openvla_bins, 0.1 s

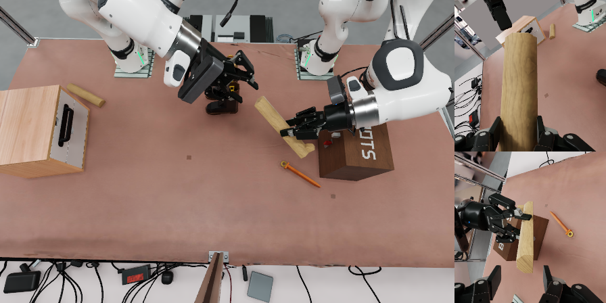R 54 -160 540, 75 34 56, -66 42 62, 57. L 175 -70 607, -86 17 49, 29 -62 73, 46. Camera 936, 0 -32 -95

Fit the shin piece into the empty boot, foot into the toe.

129 129 129 128 128 128 163 128 128 128 128 128 128 14
